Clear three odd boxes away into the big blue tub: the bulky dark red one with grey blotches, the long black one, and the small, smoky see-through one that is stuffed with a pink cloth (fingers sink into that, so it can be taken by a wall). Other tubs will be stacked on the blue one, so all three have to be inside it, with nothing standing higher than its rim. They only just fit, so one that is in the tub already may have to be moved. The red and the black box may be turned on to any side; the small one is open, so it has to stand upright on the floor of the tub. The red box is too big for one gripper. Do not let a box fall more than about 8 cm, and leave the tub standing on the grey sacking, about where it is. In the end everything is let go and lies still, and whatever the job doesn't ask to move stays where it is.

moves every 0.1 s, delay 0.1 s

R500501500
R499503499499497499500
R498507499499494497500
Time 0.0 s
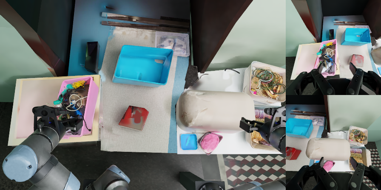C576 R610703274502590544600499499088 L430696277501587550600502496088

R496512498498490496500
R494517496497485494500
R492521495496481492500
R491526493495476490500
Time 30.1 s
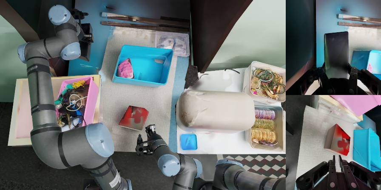C576 R508768269475583550500449586016 L425745380500599516600500498068

hold
L501500500
L504500500500498500490
L510500501499496499490
L516501501499493499490
L523502502499489499490
L529503503499486499490
L536504503499482499490
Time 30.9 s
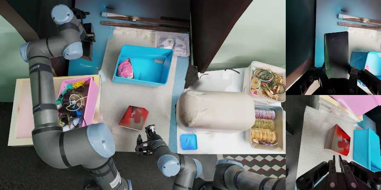C576 R507768269475583550500449586016 L428745380500599515600500503068

L542505503499480499490
L548505502498477498490
L553506502498475498490
L557506501499472498490
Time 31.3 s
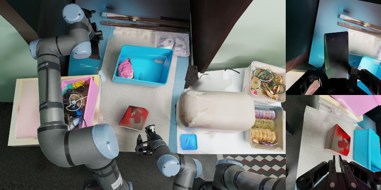C576 R507769269475583550500449586016 L437746380499599514598499519068

L561506500499471499490
L564507499499469499490
L566507497500468499490
L568507496500467499490
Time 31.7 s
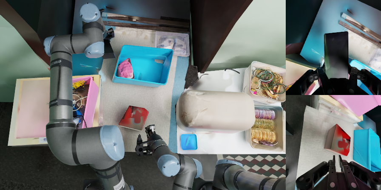C576 R507769269475583550500449586016 L452748381497599513591498542068

L570507494500466499490
L571507493501466499490
L571507491501466500490
L570507490502466500490
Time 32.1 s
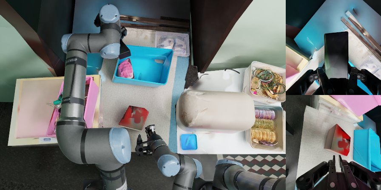C576 R507769269475583550500449586016 L468749379494599511576497565068

L569506488502467500490
L567506487502467500490
L565506486503468500490
L562506486503470500490
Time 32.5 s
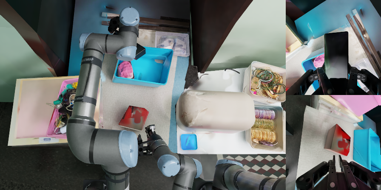C576 R507769269475583550500449586016 L485751377491599511555496584068

L559505485503471500490
L554505485503474500490
L550505486503476500490
L545504487503478500490
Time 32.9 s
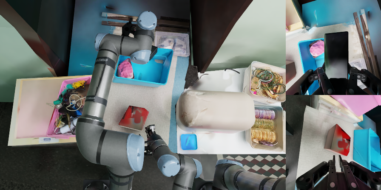C576 R507769269475583550500449586016 L499752373488599511533493594068

L539504488503481500490
L533503489503484500490
L526503491502487500490
L518502494502491500490
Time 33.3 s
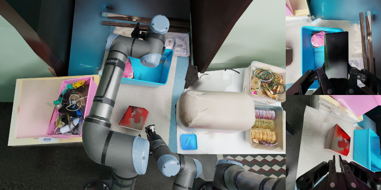C576 R507769269475583550500449586016 L509753370487598511517491598068

L512501496501494500490
L507501498500497500490
L503501499
hold
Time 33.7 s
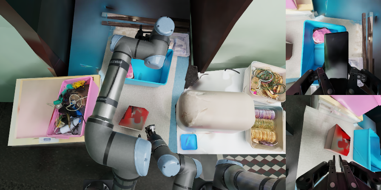C576 R507768269475583550500449586016 L512753369486598512511490599068

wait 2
L500506501501500500490
L500512501
L500518502502500499490
L500522501
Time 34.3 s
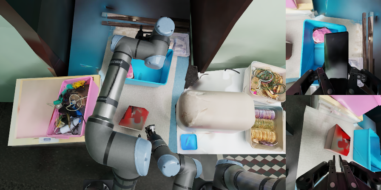C576 R507768269475583550500449586016 L512754369486598512511490599068

L500524502503500500490
L500524502
L499523502503500500490
L499523502
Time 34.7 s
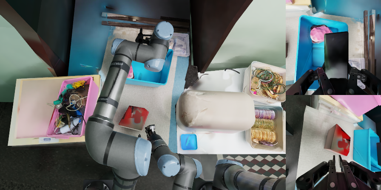C576 R507768269475583550500449586016 L513759369486598513511488599068

L499519501
L499520501504500499490
L499521501505500499490
L499523501506500499490
